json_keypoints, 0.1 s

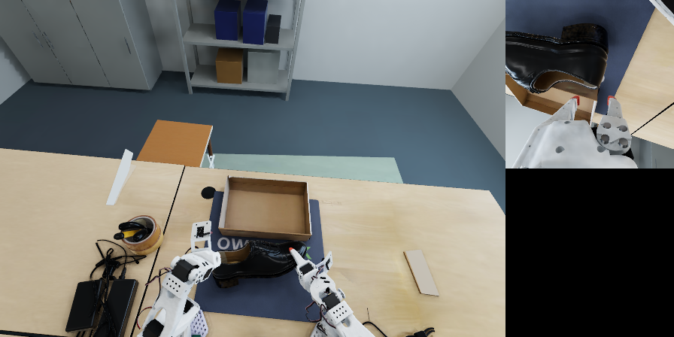R 173 -88 64, 74 44 -51, -43 -28 -86, 39. L 135 135 129, 46 -21 -86, -9 95 -28, 35. Camera -76 33 766, 63 2 -78, 7 -100 3
{"right": {"points": [84.3, -140.1, 125.4, 185.8, -79.3, 89.5, 160.4, -95.9, 38.5]}, "left": {"points": [79.6, 160.3, 232.5, 132.5, 161.5, 121.3, 137.6, 108.8, 136.9]}}

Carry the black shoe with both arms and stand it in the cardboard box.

{"right": {"points": [84.0, -142.0, 114.2, 180.6, -84.7, 70.7, 173.7, -90.1, 52.8]}, "left": {"points": [78.7, 159.5, 233.6, 130.5, 159.7, 121.9, 137.3, 108.0, 138.3]}}
